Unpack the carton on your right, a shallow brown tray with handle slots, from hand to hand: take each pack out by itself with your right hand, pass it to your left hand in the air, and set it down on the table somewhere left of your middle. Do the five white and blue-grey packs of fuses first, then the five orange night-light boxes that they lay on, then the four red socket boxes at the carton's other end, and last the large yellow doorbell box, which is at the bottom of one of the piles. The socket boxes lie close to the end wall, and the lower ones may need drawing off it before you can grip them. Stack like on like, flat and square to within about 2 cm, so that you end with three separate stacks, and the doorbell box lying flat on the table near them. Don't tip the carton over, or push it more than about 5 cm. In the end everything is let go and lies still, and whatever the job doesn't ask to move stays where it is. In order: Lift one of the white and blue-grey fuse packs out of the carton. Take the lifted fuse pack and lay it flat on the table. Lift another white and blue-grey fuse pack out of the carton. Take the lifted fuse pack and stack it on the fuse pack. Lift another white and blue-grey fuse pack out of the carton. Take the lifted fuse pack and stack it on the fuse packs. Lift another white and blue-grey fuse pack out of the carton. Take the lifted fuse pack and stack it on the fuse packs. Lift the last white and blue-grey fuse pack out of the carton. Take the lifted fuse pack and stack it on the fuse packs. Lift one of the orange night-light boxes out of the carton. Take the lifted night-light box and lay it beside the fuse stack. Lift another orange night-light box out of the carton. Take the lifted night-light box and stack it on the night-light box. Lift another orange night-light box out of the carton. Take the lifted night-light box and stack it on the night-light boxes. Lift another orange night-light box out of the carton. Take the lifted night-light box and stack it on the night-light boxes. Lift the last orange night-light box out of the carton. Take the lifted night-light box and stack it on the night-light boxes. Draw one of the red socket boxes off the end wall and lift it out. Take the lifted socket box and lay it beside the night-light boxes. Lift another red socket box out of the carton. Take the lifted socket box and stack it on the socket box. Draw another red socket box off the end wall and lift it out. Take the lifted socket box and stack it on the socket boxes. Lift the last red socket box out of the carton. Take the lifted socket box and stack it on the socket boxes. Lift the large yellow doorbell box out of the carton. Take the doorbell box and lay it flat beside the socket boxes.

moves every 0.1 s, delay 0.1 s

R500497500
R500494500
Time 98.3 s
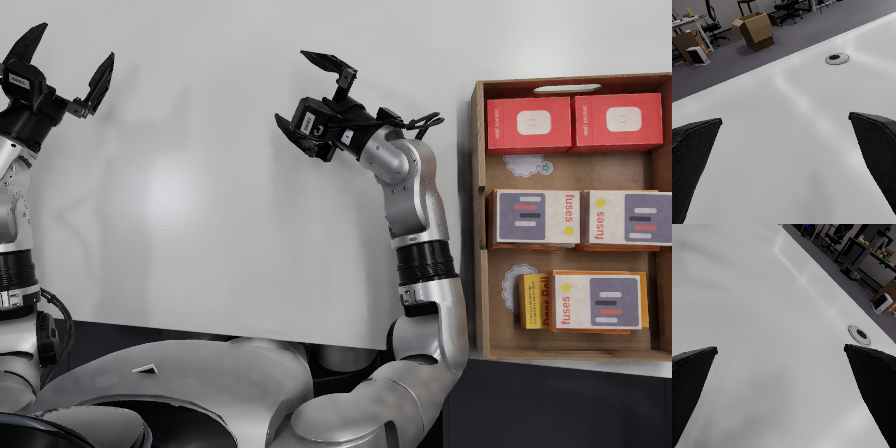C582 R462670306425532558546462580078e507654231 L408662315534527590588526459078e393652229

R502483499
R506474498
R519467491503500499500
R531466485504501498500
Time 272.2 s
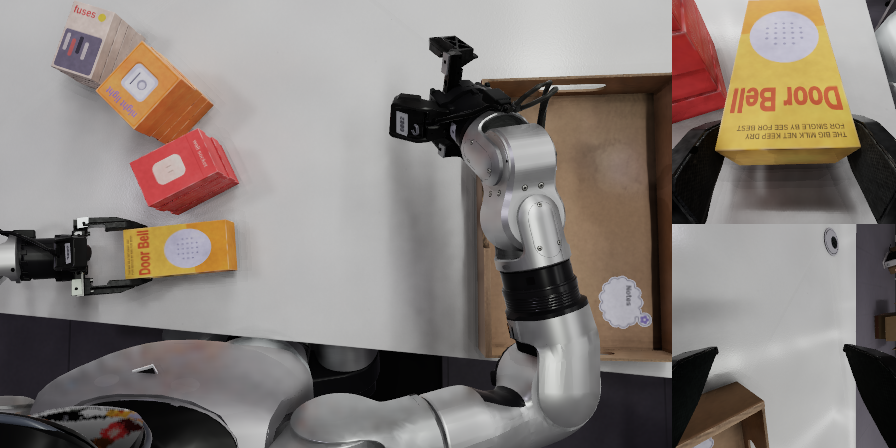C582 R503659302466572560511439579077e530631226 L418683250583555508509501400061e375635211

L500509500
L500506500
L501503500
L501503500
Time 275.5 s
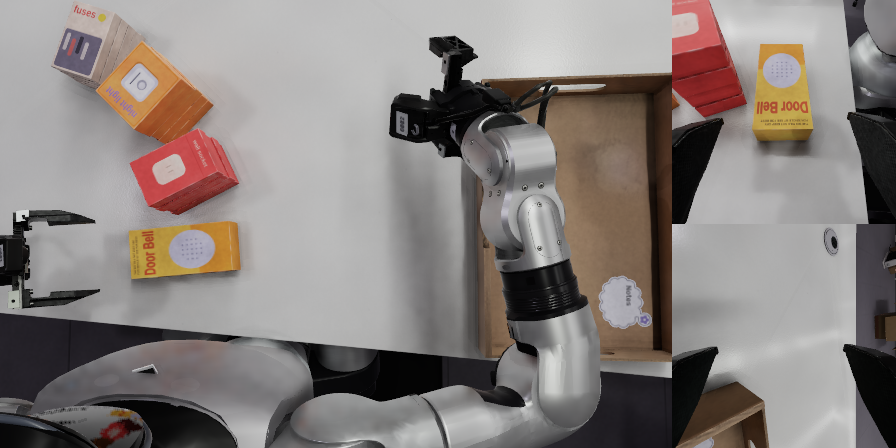C582 R503659302466572560511439579077e530631226 L409668249582556507508501400076e371622209

hold
hold
hold
hold
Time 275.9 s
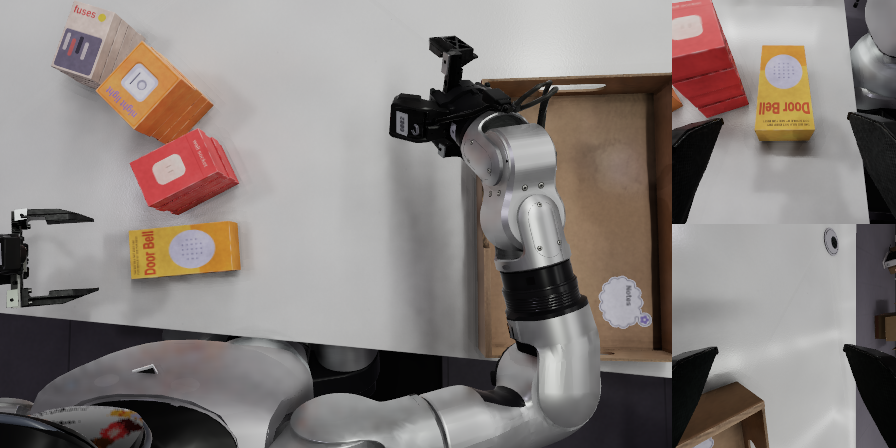C582 R503659302466572560511439579077e530631226 L409667249583556508508502400076e371622209

hold
hold
hold
hold
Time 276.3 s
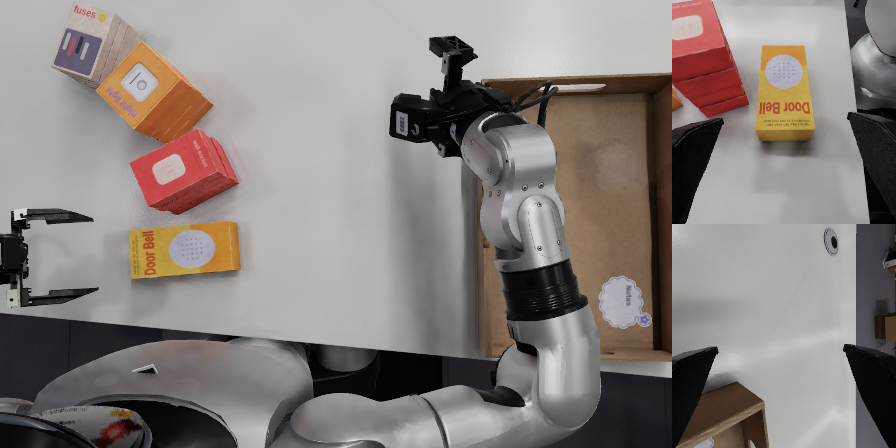C582 R503659302466572560511439579077e530631226 L408667249583556508508502400076e371622209

hold
hold
hold
hold
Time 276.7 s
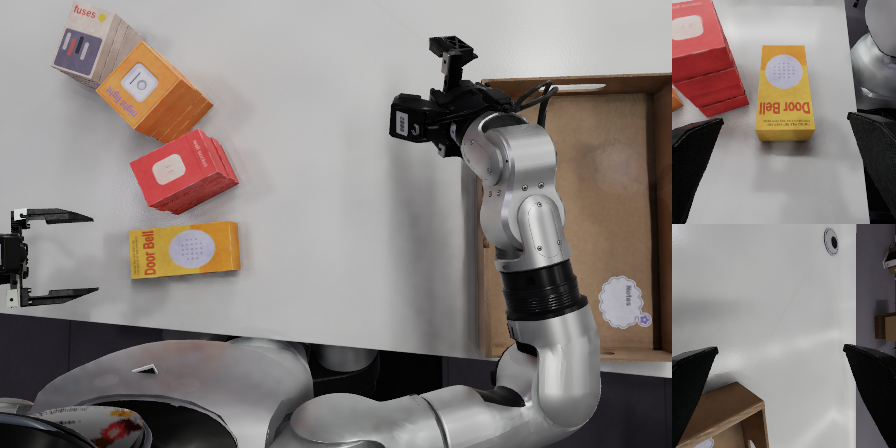C582 R503659302466572560511439579077e530631226 L408667250583556508508502400076e371622209

hold
hold
hold
hold
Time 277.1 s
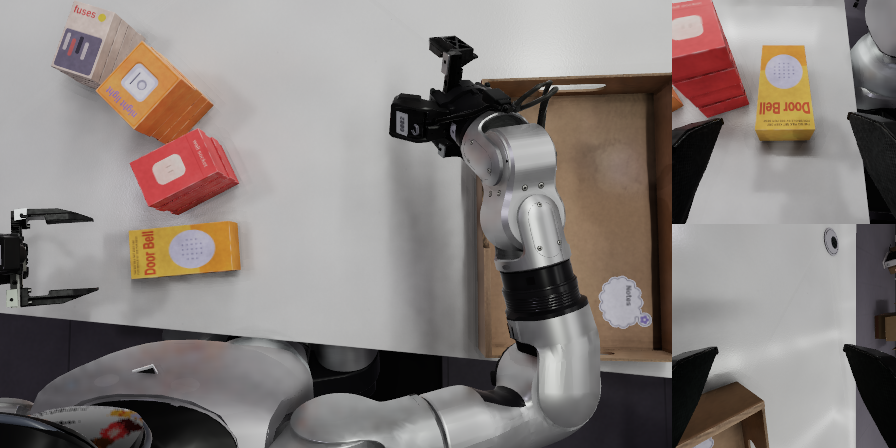C582 R503659302466572560511439579077e530631226 L408667250583556508508502400076e371622209

done
